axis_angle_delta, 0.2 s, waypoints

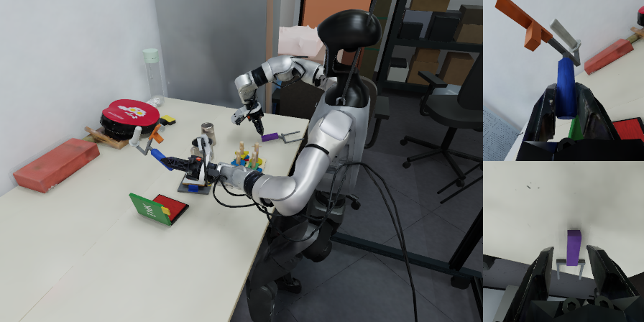R 274 -209 52, -29 -12 -95, 47 -88 -3, 39. L 389 253 178, 97 16 16, 22 -72 -66, 20. Camera -16 792 627, 28 -77 -57, -94 -35 0

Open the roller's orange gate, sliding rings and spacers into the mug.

right position: -0.3 -1.2 -0.4; rotation: -0.77 0.37 -0.53 2.6; gripper: 4.0
left position: -0.4 0.2 0.5; rotation: -0.94 -0.35 0.00 3.0; gripper: 0.8
